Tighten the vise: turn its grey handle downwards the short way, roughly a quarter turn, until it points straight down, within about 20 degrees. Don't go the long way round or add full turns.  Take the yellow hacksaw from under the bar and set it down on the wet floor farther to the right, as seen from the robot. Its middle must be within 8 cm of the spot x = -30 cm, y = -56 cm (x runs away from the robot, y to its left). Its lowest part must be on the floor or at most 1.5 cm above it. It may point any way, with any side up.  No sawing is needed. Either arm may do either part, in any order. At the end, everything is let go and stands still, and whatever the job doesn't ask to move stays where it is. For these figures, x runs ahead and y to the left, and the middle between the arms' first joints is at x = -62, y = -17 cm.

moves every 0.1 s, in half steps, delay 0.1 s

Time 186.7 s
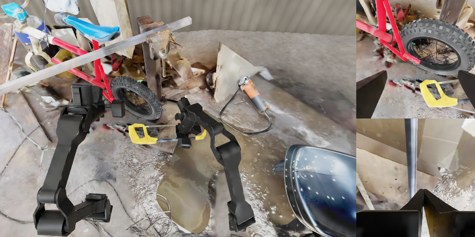C557 R502740370466594495508498400000 L432665371506561579600498494086

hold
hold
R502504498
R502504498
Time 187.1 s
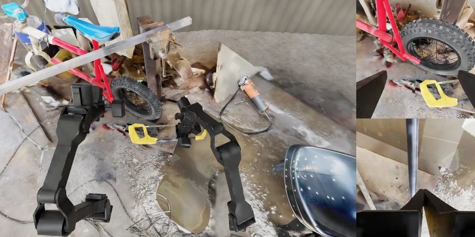C557 R502739370466594496508498400000 L432665371506561579600498494086

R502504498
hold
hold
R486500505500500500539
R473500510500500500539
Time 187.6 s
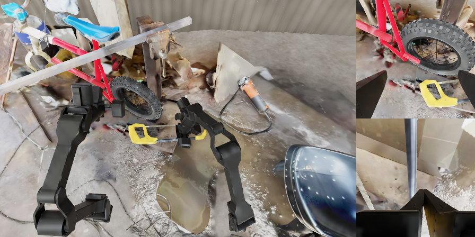C557 R502740370466594495508498400004 L432665371506561579600498494086

R463508513500502498530
R461518513500502498509
R469532511
R474538506
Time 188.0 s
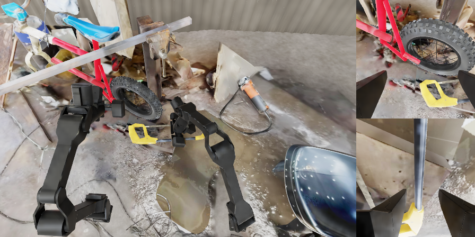C557 R495742372467594495507497400039 L432665371506561579600498494086

R486540505
R492536503
R498528502
R498522500
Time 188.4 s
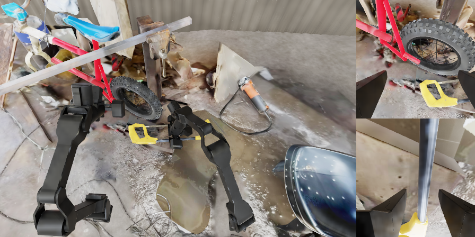C557 R493750373467594495508498400039 L432665371506561579600498494086

R500516500
R500510500
R500504500500500498461
R500502500500500498461
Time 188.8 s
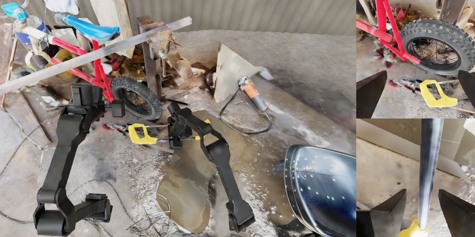C557 R493752374467594496507498400024 L432665371506561579600498494086

R502502500500500498476
R500502498500500500484
R500502498500500500484
R500502498498500500484
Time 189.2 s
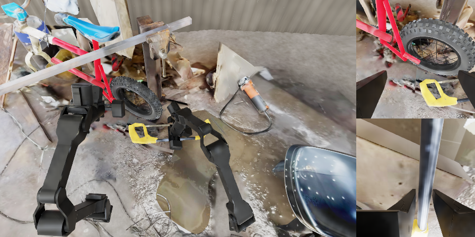C557 R493752374467594496507498400016 L432665371506561579600498494086

hold
hold
hold
hold
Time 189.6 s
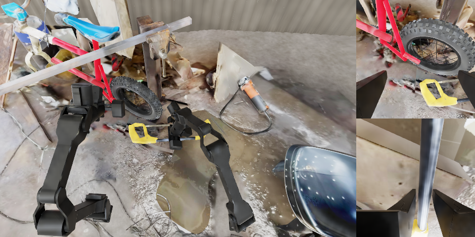C557 R493752374467594496507498400016 L432665371506561579600498494086

R500494500
R500486500
R504474496
R509466491
R515460485
R516456479
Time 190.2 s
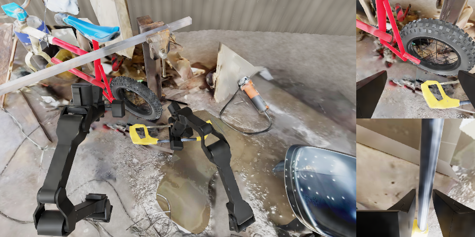C557 R494749371469595493507495400016 L432665371506561579600498494086

R520460476
R520466476
R511478489
R502488500
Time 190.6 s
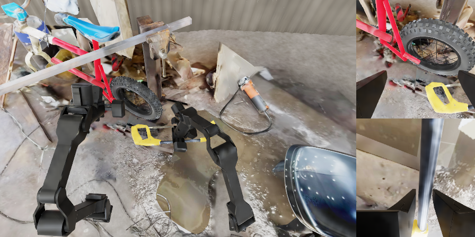C557 R498743366469595494507495400016 L432665371506561579600498494086

R496490504
R496490504
R496490504
R496490504
R498494504
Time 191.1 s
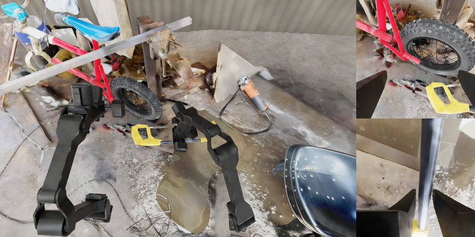C557 R498743366469595494507496400016 L432665371506561579600498494086

R498496502
hold
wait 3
R521498490
R544496480502498500490
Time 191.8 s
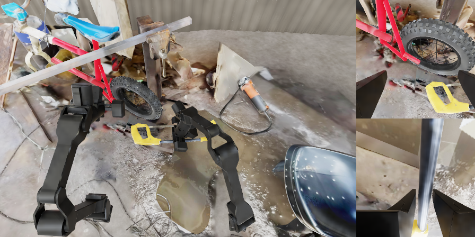C557 R499742366468595495507497400016 L432665371506561579600498494086

R575494467500496500490
R595494462500494498490
R613494460500492500490
R621498457500492500490
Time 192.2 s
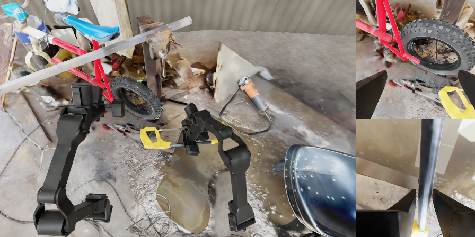C557 R514740360468595494510497401016 L432665371506561579600498494086

R625502459500492500490
R627504461500494500490
R627508463498492500490
R627510465498492500490
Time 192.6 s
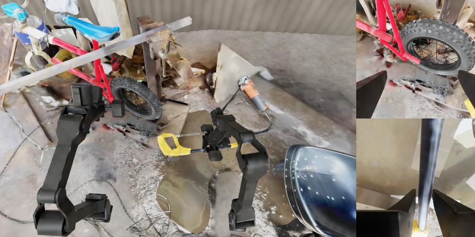C557 R539739352467594493515498401016 L432665371506561579600498494086

R626516467500492500490
R626520467500492500490
R624530469500492500490
R622538469498492500490
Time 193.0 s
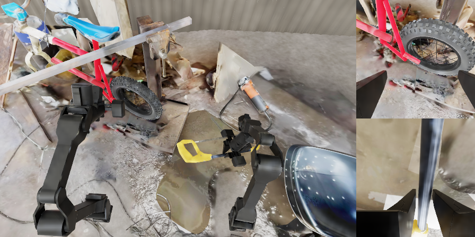C557 R564742346466594492521499402016 L432665371506561579600498494086

R604546473498492500490
R588550478500492500490
R559556485
R539558489
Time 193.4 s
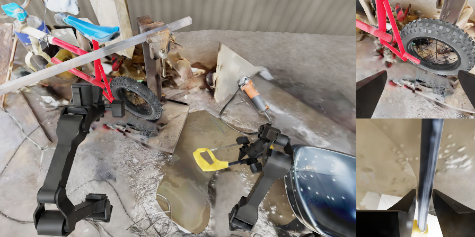C557 R586752341466594490526499404016 L432665371506561579600498494086

R518548494
R506536495
R498526496
R498520496
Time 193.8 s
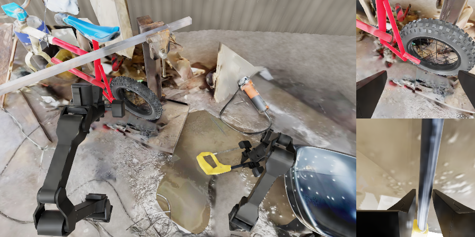C557 R588759340466594490526499403016 L432665371506561579600498494086

R498512496
R498506496
hold
hold
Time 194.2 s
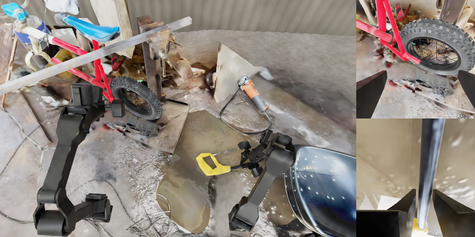C557 R588761340467594490526499403016 L432665371506561579600498494086

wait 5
R500500500500500500523
R500500500500500500523
R500500498500500500521
R500500500
hold
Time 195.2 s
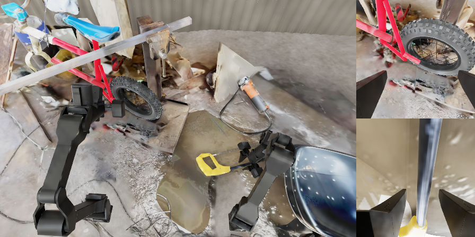C557 R587761340466593490526499403039 L432665371506561579600498494086

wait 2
R500480500
R500460500
R488436503500500500512
R476426506498500500512
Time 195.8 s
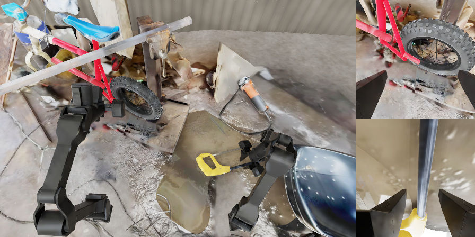C557 R587756340466594490526499404042 L432665371506561579600498494086

R455424512500500500515
R439428517500502500507
R443450517
R457468514
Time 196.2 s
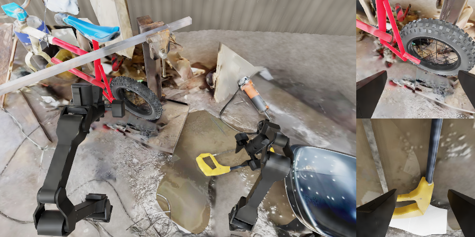C557 R577740343467594489526498403059 L432665371506561579600498494086

R478486506
R492494503
hold
hold
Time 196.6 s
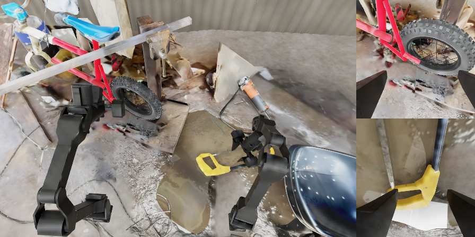C557 R574739344467594489526498404059 L432665371506561579600498494086

hold
hold
hold
hold
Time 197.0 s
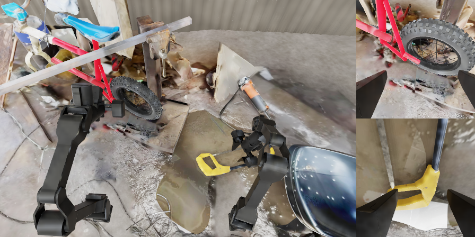C557 R574739344467594489526498404059 L432665371506561579600498494086

hold
hold
hold
hold
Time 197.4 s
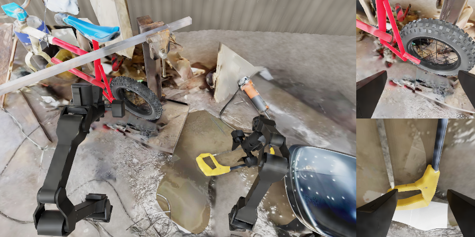C557 R574739344467594489526498404059 L432665371506561579600498494086

hold
hold
hold
hold
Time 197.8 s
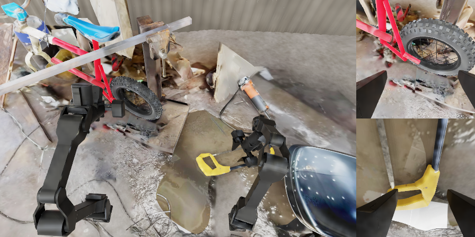C557 R574739344467594489526498404059 L432665371506561579600498494086

done
